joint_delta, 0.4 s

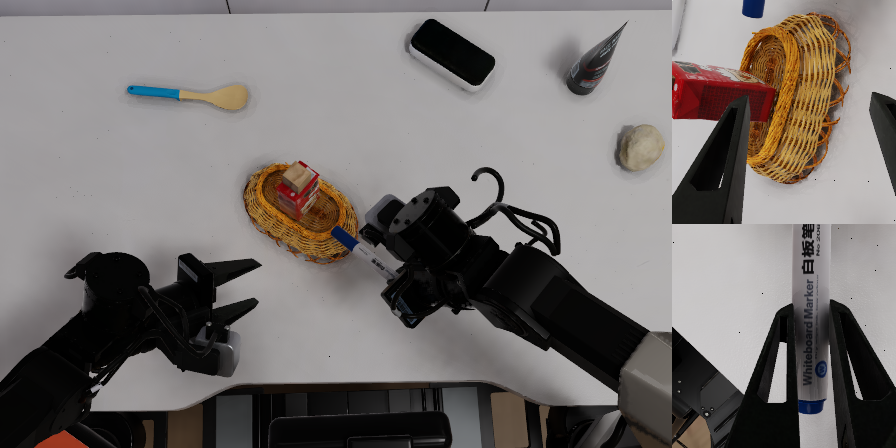R joints 48 99 -79 46 7 6, 206 -64 123, 22 36 -91, 70 -71 -11, 15. L joints -33 73 -33 -6 -26 71, 196 111 140, 39 -76 -52, -69 13 -71, 51. Camera 31 13 909, 30 0 -96, -1 -100 0

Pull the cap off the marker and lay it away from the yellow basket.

R498493593324589245485 L500499501499499501501
